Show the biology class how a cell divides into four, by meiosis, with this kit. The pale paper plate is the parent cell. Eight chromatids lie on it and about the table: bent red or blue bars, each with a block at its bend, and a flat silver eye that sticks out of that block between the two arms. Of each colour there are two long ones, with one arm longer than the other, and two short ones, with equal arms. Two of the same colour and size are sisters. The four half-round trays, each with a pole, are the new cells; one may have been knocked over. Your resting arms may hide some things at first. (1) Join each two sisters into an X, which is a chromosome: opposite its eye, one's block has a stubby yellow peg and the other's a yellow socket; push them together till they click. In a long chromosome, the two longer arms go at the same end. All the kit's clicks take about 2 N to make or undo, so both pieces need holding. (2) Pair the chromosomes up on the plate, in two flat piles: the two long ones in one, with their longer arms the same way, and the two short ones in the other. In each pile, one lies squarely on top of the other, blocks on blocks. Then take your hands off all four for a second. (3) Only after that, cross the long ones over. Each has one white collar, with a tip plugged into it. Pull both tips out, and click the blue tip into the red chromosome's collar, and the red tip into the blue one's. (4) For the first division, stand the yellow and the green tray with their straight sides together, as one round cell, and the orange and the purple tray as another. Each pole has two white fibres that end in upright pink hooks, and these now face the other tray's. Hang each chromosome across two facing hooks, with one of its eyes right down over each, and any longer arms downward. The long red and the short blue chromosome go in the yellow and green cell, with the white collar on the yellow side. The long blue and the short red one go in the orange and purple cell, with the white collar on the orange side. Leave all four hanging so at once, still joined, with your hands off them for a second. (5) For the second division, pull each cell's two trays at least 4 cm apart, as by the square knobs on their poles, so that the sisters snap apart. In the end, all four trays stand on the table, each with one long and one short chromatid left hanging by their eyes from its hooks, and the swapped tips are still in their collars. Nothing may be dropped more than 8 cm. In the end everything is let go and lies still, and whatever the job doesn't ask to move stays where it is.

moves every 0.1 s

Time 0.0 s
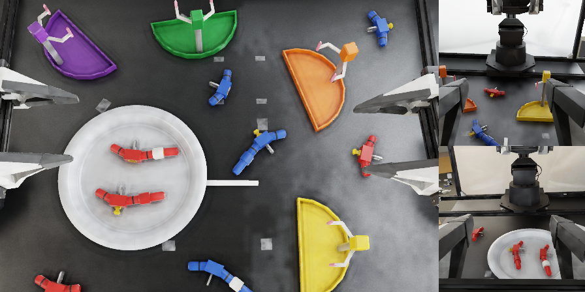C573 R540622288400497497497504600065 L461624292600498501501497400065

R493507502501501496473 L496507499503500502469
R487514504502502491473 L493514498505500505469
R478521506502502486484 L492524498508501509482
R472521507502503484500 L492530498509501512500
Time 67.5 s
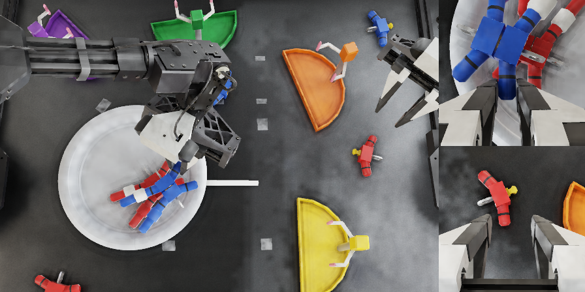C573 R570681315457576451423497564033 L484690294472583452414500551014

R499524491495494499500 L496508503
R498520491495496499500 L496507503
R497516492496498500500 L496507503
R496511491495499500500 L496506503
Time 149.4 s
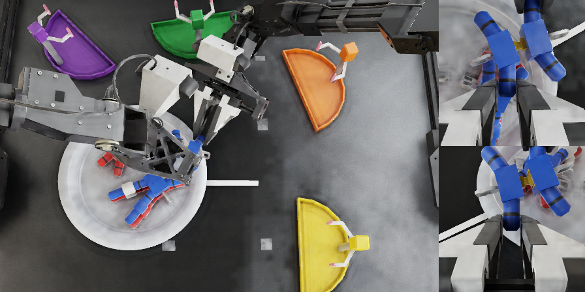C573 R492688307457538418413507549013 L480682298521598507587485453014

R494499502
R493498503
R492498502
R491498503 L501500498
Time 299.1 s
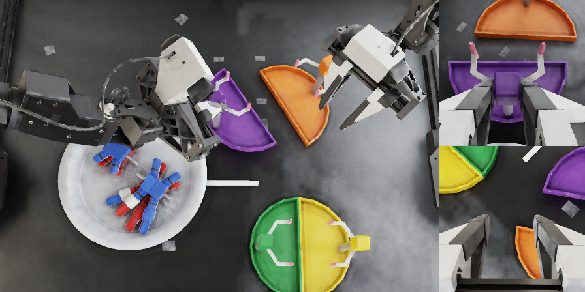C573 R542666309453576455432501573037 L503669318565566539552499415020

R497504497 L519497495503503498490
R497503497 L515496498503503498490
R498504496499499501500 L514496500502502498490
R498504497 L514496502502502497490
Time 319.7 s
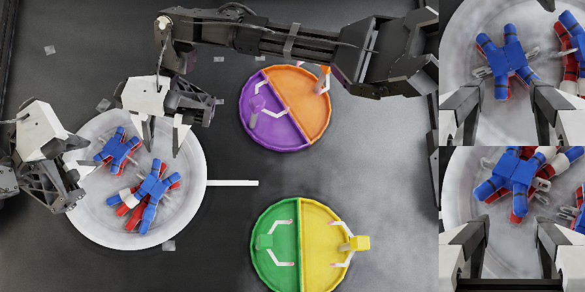C573 R476687301486572432403503523037 L449685301556575536557498418038

R492494499501498504500 L492508500500500502500
R492495498501497503500 L492508500
R492493498501497503500 L493507500
R494490499501498503500 L494506499
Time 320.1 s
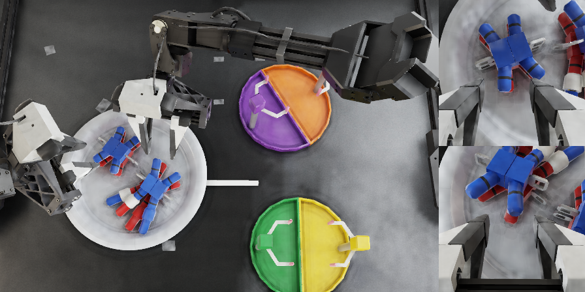C573 R475690301488571431402503521037 L448687301555575536557497418038

R496489499501499503500 L496504500
R496486499501500503500 L497503501
R496487499501500503500 L498503502
R496486499501500503500 L498503502
R496486499501500504500 L498503502
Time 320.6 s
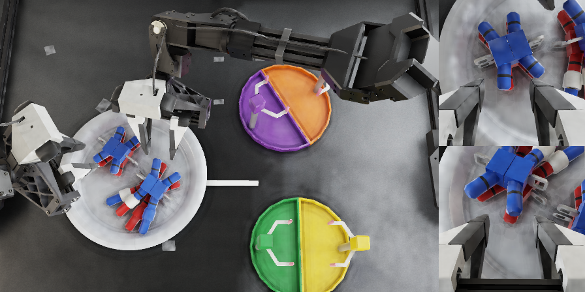C573 R475690301488572431402503520037 L447687301555575536557497418038

R496487498501499503500 L498504501
R497488499501499503500 L499502501
R498490500 L499501501
R498491501 L499500500
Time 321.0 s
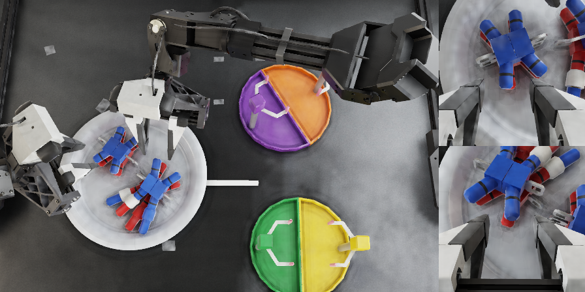C573 R474688301487572432402501520037 L447687301555576536557498418038

R499496501 L499501500
R499498501
hold
hold
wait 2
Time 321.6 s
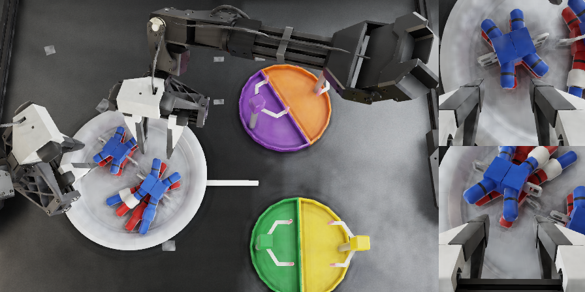C573 R474687301486572432402500520037 L447688301554576536557499418038

L500500500500500500490
L500500500500500500490
L500500500500500500494
hold
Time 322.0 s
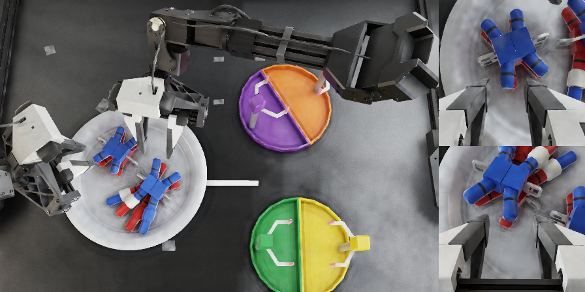C573 R474687301486572432402500520037 L447688301554576536557499418028

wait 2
L502507502
L504512503500501500500
L504512503
L503511504
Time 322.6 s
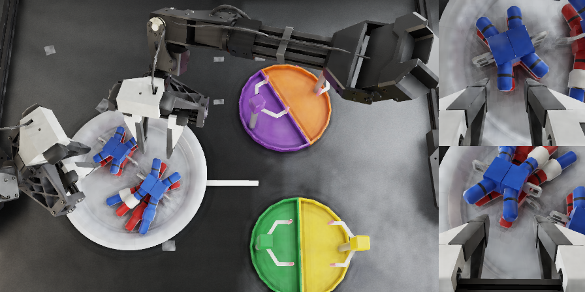C573 R474687301486572432402500520037 L448691301555576536556498417028

L502510504
L502509504
L502508504501501500500
L502508504
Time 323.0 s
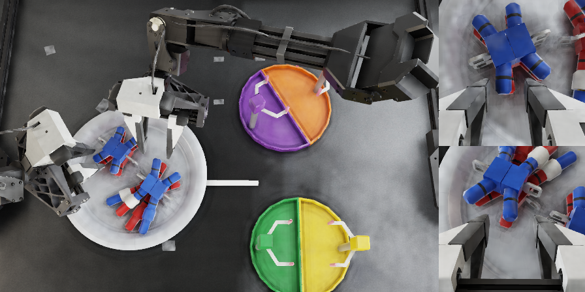C573 R474687301486572432402500520037 L449694302555576535555499417028

L501507504
L501506504
L500503503500500500495
L500501503500500500495
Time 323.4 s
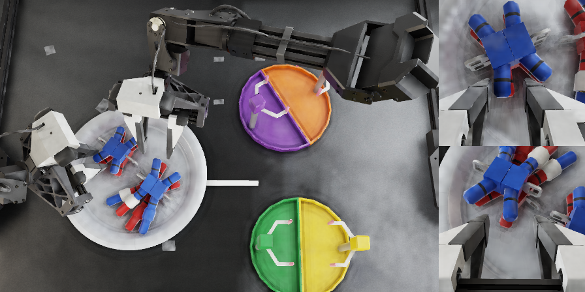C573 R474687301486572432402500520037 L450696302555576535554499416025

L499500503
L499500503
L499500503
L499500503
L499500502
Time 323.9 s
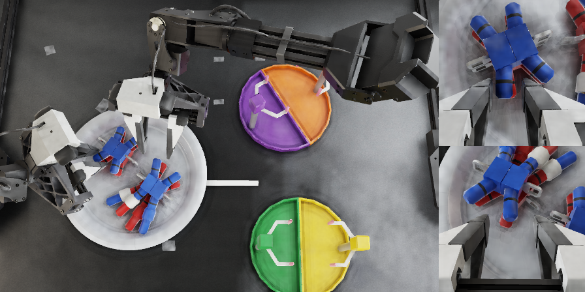C573 R474687301486572432402500520037 L450696303555576535554499416024

hold
hold
hold
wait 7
R500500500500500500489
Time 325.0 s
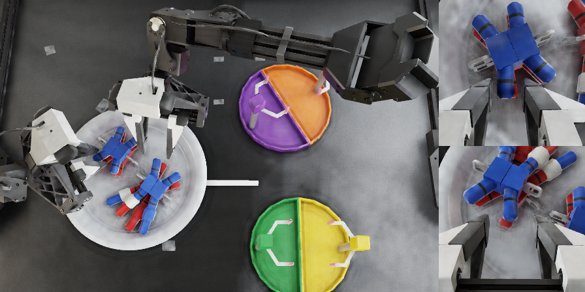C573 R474687301486572432402500520035 L449696303555576535555499416024

R500500500500500500489
R500501500500500500494
hold
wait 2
R500500498502501497500
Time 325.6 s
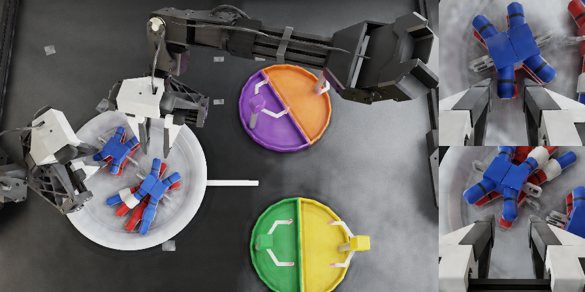C573 R474687301486572432402500520027 L449696303555576535555499416024

R499499496505503495500
R499499495507503493500
R499497492508502493500
R498495492509502493500
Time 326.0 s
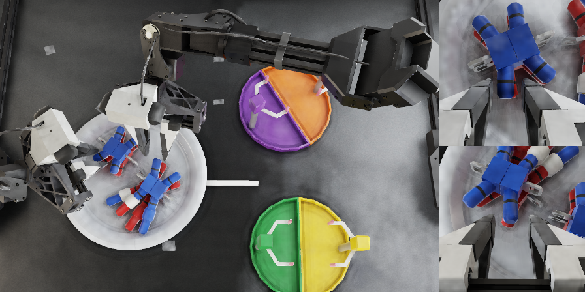C573 R474687300490578438403507524027 L449696303555576535555499416024

R499497494509502493500
R498498496506501496500
R500501498503500497500
R501503501
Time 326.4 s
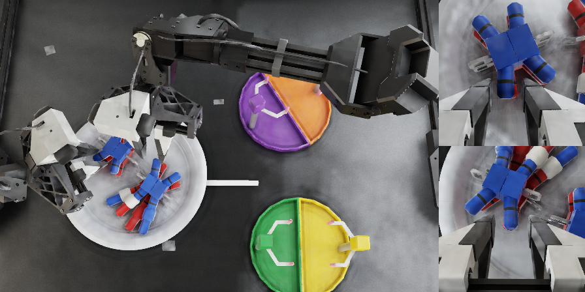C573 R473685298492582443404509526027 L449696303555576535555499416024

R501506500
R501510500
R501512499
R501513498
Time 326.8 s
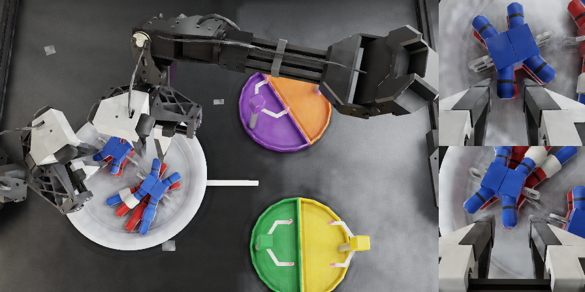C573 R472685298492582444404508526027 L449696303555576535555499416024

R502515497
R504517496
R504518495
R504515496
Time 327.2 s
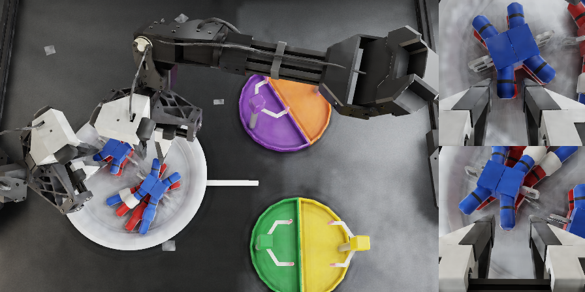C573 R472688298491582444404508527027 L449696303555576535555499416024

R503514495
R504514496
R504512497
R504510497
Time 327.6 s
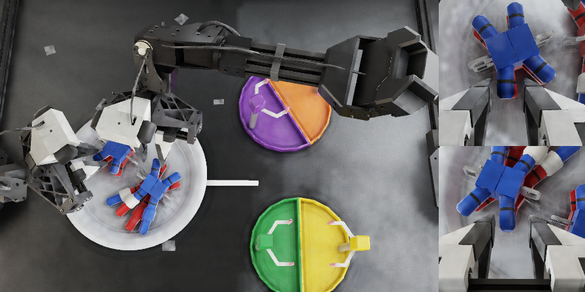C573 R472689298491582444404508527027 L449696303555576535555499416024

R503509497
R504509497
R503509497
R503508497499499498492
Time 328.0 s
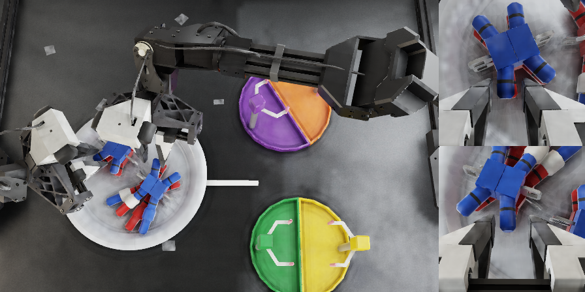C573 R473690298492582444404509527026 L449696303555576535555499416024

R503506497499499499492
R502503498499499499495
R501502500
hold
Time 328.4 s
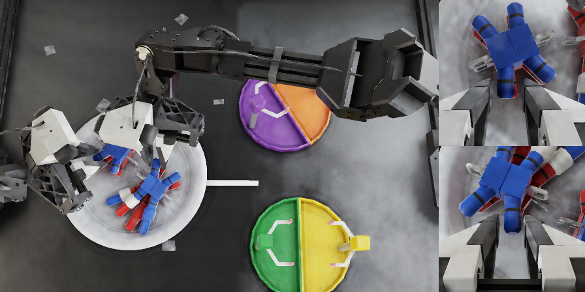C573 R474692297494582443404511526020 L449696303555576535555499416024

R498497500
R498497500500500501480 L500500500500500500477
R499498501501501501480 L499500501500499500477
R499499501501501501487 L500500500500500500487
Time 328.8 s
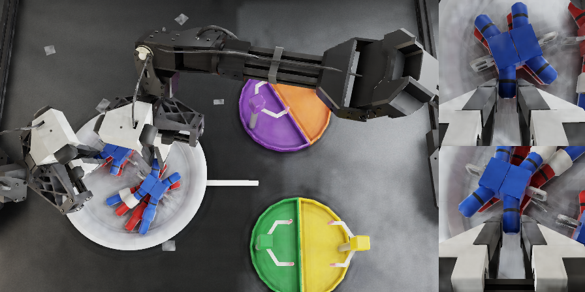C573 R474692297494582443404511526013 L449696303555576535555499417014

R500498500500500500487 L500500500500500500488
R500498500500500500487 L500500500500500500488
R500498500
R500498500
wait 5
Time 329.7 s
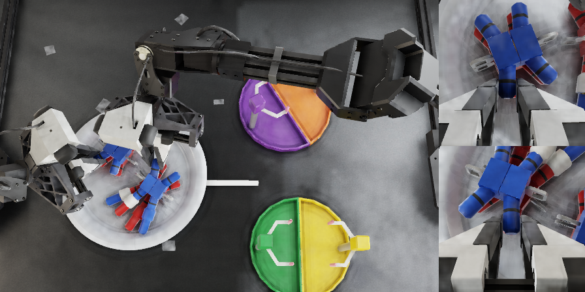C573 R473692297494582443404510526013 L449696303555576535555499417014

hold
R500490500
R500480500
R503469501500505496490 L500492501
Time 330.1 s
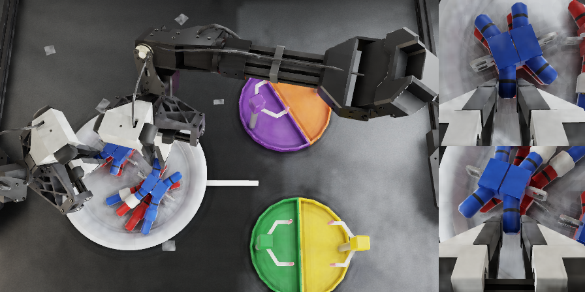C573 R474690297495582443405513527013 L449696303555576535555499416014

R505461501500510492490 L500484500
R510458503499514490490 L501479499498499500490
R514458503499515489490 L501479499495497501490
R519462503499516487490 L503478499492496501490
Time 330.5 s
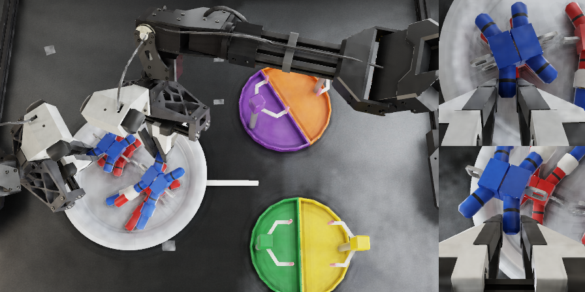C573 R478676296497582443413525542013 L448690303553578534554500416014

R522467505499516486490 L504478499491495500490
R526471508499517486490 L505476499490494500490
R530475510499517486490 L506475498490495501490
R533480511499517485490 L506471498488494501490
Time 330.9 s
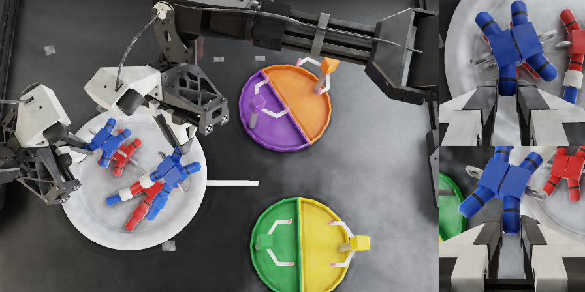C573 R487666297500582443429540558013 L447683303549582529556495417014

R536486510498517485490 L506467498487493501490
R535490509498516486490 L509461497485493501490
R534494509499515487490 L511456496483493502490
R525497507499512490490 L511462496486494501490
